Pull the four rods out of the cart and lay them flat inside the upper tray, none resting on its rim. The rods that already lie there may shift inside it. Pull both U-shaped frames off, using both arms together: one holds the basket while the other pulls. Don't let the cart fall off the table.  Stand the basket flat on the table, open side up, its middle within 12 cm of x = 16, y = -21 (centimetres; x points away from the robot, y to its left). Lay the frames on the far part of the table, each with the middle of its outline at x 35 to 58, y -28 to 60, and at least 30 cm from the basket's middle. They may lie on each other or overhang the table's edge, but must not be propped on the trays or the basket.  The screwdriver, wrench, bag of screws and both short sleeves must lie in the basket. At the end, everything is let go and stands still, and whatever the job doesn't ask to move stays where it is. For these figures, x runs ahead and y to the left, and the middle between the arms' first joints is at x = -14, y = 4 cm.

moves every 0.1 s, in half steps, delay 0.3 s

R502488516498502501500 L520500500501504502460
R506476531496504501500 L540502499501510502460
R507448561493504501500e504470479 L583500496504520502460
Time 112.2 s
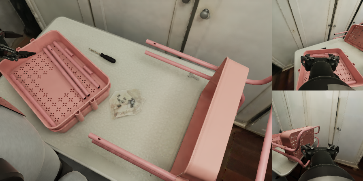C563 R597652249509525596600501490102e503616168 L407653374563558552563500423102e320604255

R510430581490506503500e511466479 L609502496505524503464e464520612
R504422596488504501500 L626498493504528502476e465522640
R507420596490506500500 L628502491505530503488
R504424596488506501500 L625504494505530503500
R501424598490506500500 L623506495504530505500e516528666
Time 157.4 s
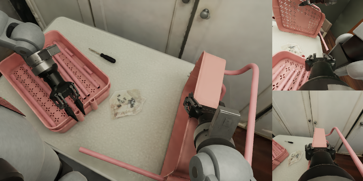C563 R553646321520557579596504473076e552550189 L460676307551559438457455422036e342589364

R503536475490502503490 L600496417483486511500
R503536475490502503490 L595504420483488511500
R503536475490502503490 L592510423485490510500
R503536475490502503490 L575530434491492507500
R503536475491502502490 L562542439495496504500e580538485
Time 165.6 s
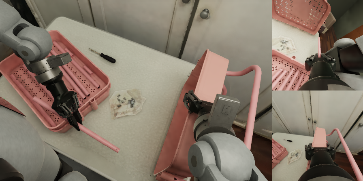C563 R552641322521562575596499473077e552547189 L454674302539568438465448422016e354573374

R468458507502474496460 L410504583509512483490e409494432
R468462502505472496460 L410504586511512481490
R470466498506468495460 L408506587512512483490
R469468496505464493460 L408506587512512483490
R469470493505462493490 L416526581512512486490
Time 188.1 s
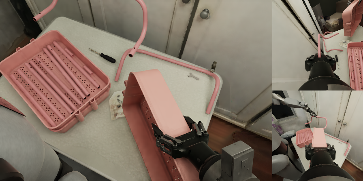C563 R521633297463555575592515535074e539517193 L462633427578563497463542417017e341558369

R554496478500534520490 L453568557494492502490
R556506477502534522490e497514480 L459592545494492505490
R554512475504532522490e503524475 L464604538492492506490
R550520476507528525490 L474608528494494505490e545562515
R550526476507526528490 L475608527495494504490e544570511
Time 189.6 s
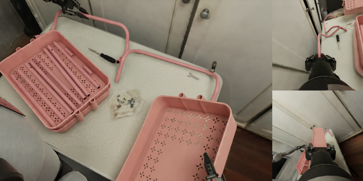C563 R554657277493527596554582481074e548551183 L443694448575566496469530410017e374595375

R514590476517518535490 L486538473
R510590477517518535490 L486530475
R505586481516518530490 L492516486
R505582483514516527490e446614499 L493510491
R504568489510512520490e446594496 L495506494
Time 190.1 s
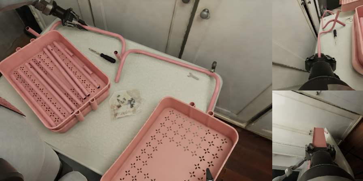C563 R557679271502510600520597490074e547583183 L440707443575566498470530410017e375603372

R511554489507510512490 L495504497
R512540496504506505490 L495504497
R510532500 L495504497
R511518504e472534499 L496504498
R508514504e473526495
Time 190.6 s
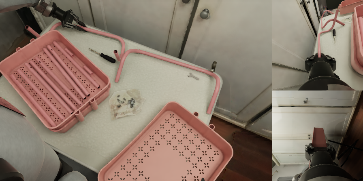C563 R556699267510503599499600497074e536608185 L439708442575567497470530410016e374603371

R510510497
R506506495 Le493506495
R505504496 Le493506495
R505504496 L504496502
R505504496 L502496503
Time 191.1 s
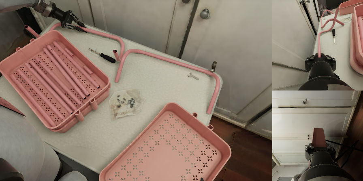C563 R557701268511501599499600499074e532614185 L438708441574567497469530410016e374603371

R505504496 L501496502
R505504496
R505504496
R505504496
R505504496
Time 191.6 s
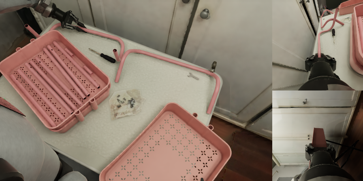C563 R557701268511501599499600499074e532614185 L439708441574567497469529409016e373604371

R505504496
R505504496
R503504498
R503502498500502500519 L500500500500500500515
R505502496500502500519 L500500500500500500515
R503502498500500500517 L500500500500500500513
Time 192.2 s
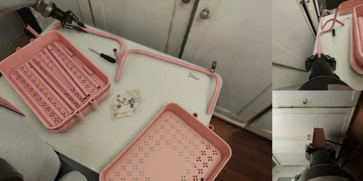C563 R557701268511501599499600499074e532614185 L439708441574567497469530409016e373604371

R502498503500500500506
R501496504
R502496503
hold
L491490502
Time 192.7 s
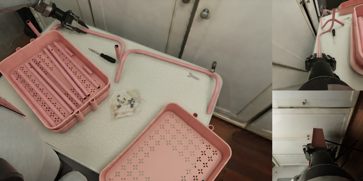C563 R557702267511502599499600499092e532614185 L439708441574567497470530409030e372604371

L483478501
R511498494500502500500 L473456495500500503500
R520498490500506500500 L474440483498500504500
R541500478500512500500e479508486 L494434459495498504500
R552500469500514500500e474510483 L510440441491498505500e408444480
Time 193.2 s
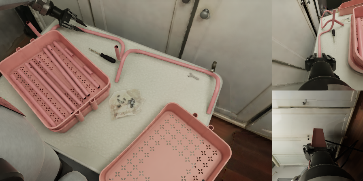C563 R558702267512501599499600499092e531614185 L435705442574568498470529409030e367600371

R555482472500520500500 L533444418489498506500e419452475
R549462482499522498500 L543442415489492509500
R533428497500522500500 L547442407487494510500
R523406507500522500500 L548442406487494510500
R511396517501520502500e517400454 L542444408489494511500
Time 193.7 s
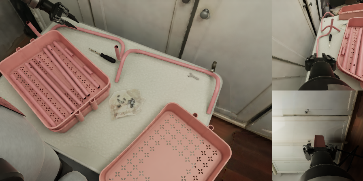C563 R571697262527501596500600499092e530609180 L432689431567574499476521405030e343584367

R503396523500520503500e513404462 L541442410490494510500
R489408531498516504500 L543442413490492510500
R471424543495510504500 L541444412489492511500
R450448557492504506500 L545452414487492510500
R432466566489498509500e513454500 L544462420489492511500e503508500
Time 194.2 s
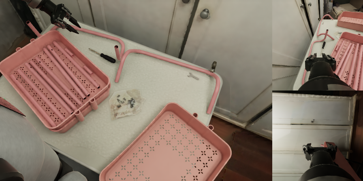C563 R577675264545502589501600498092e535590172 L440677412559581497483509402030e334576363

R417482575485494510500e499474493 L549478423489492511500e516516510
R408492580485492510500 L559486426490492510500
R401494585486490511500 L559504429489492511500
R403496586485490510500 L565510434489490511500
R401494588485490510500e474536483 L557530440491490517500
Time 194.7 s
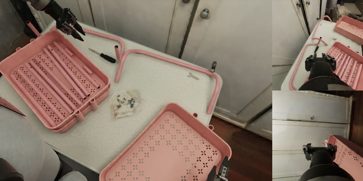C563 R563666280546514588496599486092e539577172 L450669393549587494493497400030e336574364

R403494586486492511500e464554480 L556538446491492517500e613444554
R409492582486492511500 L559542449490492516500
R410494580485490510500 L562542456491490515500
R416498571481488508500 L564544452491490515500
R421500564478486507500e480564513 L564546452491490515500e620498517
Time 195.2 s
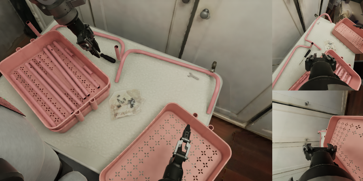C563 R539667301536533588491594469092e536585171 L467674376539591489504486401030e358563377

R431504554475484507500e484560515 L565546454491488515500e620502510
R437504547475484507500 L565542459491488515500
R444508536472480504500 L549532469493492511500
R447514529468476505500 L535522483495494507500
R456518522467476503500e507554551 L518510496e546476494
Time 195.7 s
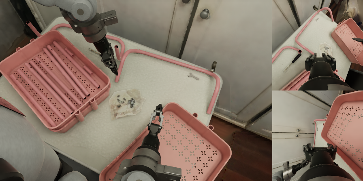C563 R519671316522555581491584446092e533599175 L484685362529594483517478404030e386562382

R460516521466476502500e504562560 L504506502e538462496
R461520518466476502500 L499502508
R464520518466474502500 L499502506
R464524516464476503500 Le526468495
R466522519466476502500 Le534458491
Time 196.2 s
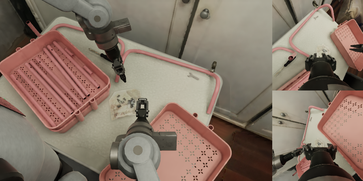C563 R507678319505579561503561421092e535612189 L490689358525595480521475405030e400561381

R472518517476482501500 L499500506
R483512514484488500500
R490508503491494502500e513498533 Le524470491
R495502504e514490515 Le527470492
R504502499
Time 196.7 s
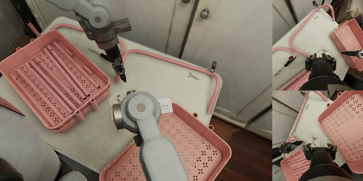C563 R498684322494594534520534408092e537624210 L490689358525595481521475405030e404556380

hold
hold
hold
hold
hold
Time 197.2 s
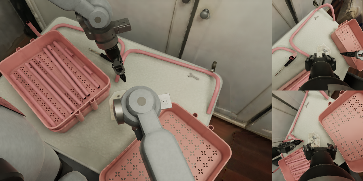C563 R498684322493594533521534408092e539624214 L490689358525595481521475405030e406554379

hold
hold
hold
R498512504500500500460 L500512497
R498524507500500500460 L502526496
R494546512500500500460 L499554493e535522493
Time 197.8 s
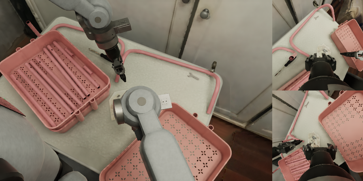C563 R498684322493594533520534408092e538624214 L490689358525595481521475405030e407554379

R491566517500500500466e496510518 L499574493e541534491
R488576517497500500478e494512522 L495576494
R495576519497498500489 L496568498
R494568518 L498544501
R497562510 L500528503
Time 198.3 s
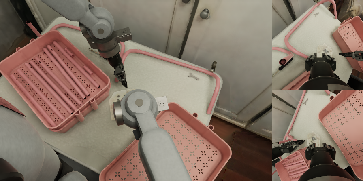C563 R497694326493594534520534408037e537626215 L491700356526595481521475405030e413558378

R494542502 L501512504
R494526499 L500506500
R496512501
R496506498
R494502499
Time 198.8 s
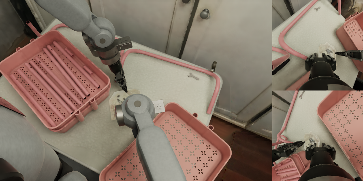C563 R497708329493594533521534408031e535629219 L491708356525595481521475405030e415565377

R494500499
R494500499
R494500499
R496500498
hold
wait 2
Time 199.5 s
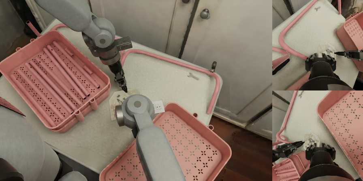C563 R496709329493594533521534408031e534630219 L491709356525595481521475405030e416565377

hold
R500504500 L500502500
R500508500 L500506500
R500510500 L500508500
R500508497 L500506500
R502504496
R501504494 L497504500
R501504494 L497502500
R502506496
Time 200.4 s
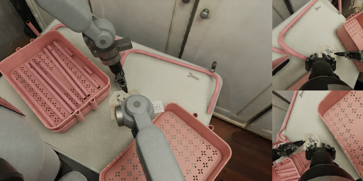C563 R496709330493594534521534409031e534630219 L491710357525595481521475405030e416566377

R502506496
R500500500 L500500500
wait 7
R501498502 L498498497
R504498502 L498498494
R502498509 L498498491
R500498513 L499498488
R497498515 L500498490
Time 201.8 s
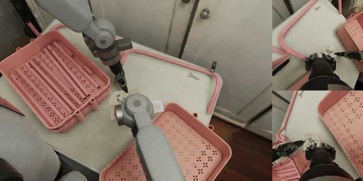C563 R496709329493594533521534408030e534630220 L491710357525595481521475405030e416566377

R497498515 L500498490
R497498512 L502498493
R497496510 L502498493e509492498
R498496507 L502498493e510490497
R499496508 L501498494
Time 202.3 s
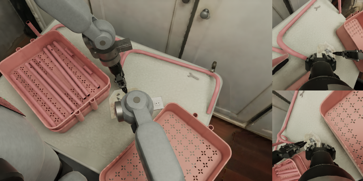C563 R496709332493594533520534408030e533631222 L491710356525595481521476405030e416566377

R497494510 L501494492
R497492510 L501492489
R497482510 L502482486
R497474510 L502474483
R497452512 L503456485
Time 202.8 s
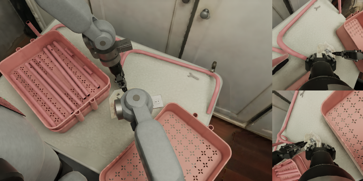C563 R496709333493594532521533408030e533631223 L491709356525595482521476405031e417564377

R499436511 L505440486
R500420513507500499500 L506426488
R500414510506498501500 L505420486
R500418510e531474517 L503426485
R503424513e533470520 L505432486
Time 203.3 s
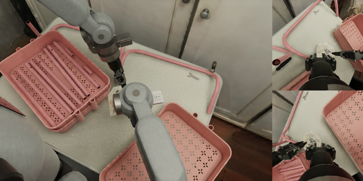C563 R495700333493595531521532408030e535630225 L491700355525595482522477405031e415558377

R501444512 L500450484
R501458512 L500466484e507460489
R499476508 L499482483e513472490
R500484510e515486506 L500492484
R501490507e514486505 L499498483
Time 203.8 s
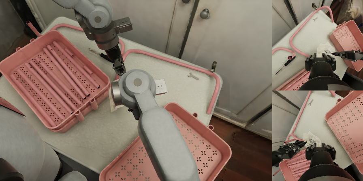C563 R495685333492595532521533408031e540625227 L491685356525595482522477405031e410547377

R503490510 L500498484
R500490510 L500498484
R500490510 L502498486
R500492510 L502498486
R501490512 L500498487
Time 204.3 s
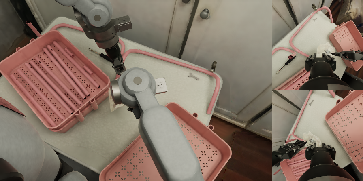C563 R495684333492595531521532408031e542623227 L491683355525595482521477405032e412544376

R506486498 L506494472498502497500
R512482483504502499500 L514490459499502496500
R521474458504504499500 L524480433499506493500
R527468438504506499500e536442429 L532474414499508488500
R530466428504508499500e537428418 L535474402499510486500
R530468425504508499500 L535476399500510487500
R528476425504510499500 L535484399499514488500
R528482425504514499500 L539490398497518487500e520540502
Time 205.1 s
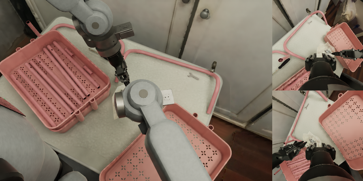C563 R500680321494595532517532407031e546615216 L497680344531593483517477404032e414543375

R526488423504516499500 L539498398497520487500e517556505
R526490423504518499500 L538500396496520488500
R526492423504518499500 L540500395496522488500
R528492425503518498500 L541500397497524487500e529562495
R529492427503518498500 L541500397497522487500e520578497
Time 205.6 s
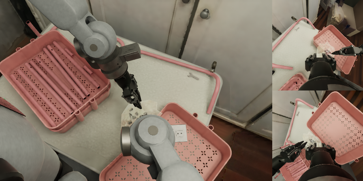C563 R507678300498594533505533406031e550595195 L507678322540589480501477403032e419550374

R529492427503518498500 L538500396494520489500
R529492424503518498500 L539500394493522488500
R529494427503518498500 L538500396493522488500e529570482
R528498432502516496500 L533506400494522489500e520584484
R527504438502514496500 L531510407493520491500
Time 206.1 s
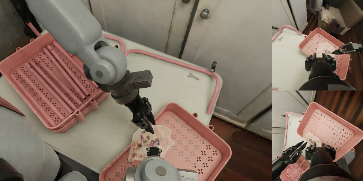C563 R514678278504594533487533407031e549565183 L519678300545584472481478404032e428563372

R520518454503512498500 L522524424494516492500
R517530469503508498500 L516536439496512495500e514568476
R510546487 L504554459496508498500e498582481
R507558502504502499500 L497564474
R504564512 L495570484
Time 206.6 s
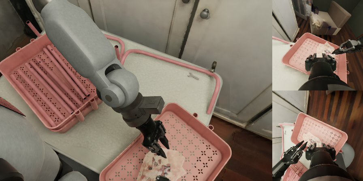C563 R520682260510594531474533409031e548547184 L528682281548579463463479409032e435577366

R505568513 L495574487e488572479
R505562513 L493568488e481578479
R504556515 L493562488
R505538516 L495544487
R505524513 L495530487e489536486
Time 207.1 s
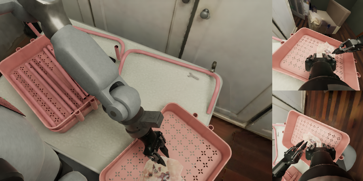C563 R521699257510595531472533410031e549561183 L529699278549578461461480410032e434594362

R504508515 L495512487e488528491
R502498516 L493504488
R502494516 L493498488
R504494515 L493498488
R504492515 L493498488
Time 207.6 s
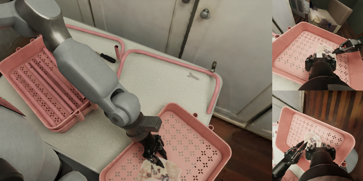C563 R521707257510595531472532410031e549570182 L529707278548578461462479410032e431603359

R504492515 L495498487
R504494515 L495498487
R504494515 L495500487
R501492512 L495498491
R501492507 L496498495
R496492498 L502498506
R493492491 L506498518
R493464491 L507478522e485502510
R494438489 L508460527e480494516
R499418511500498500500 L500432520500496500500
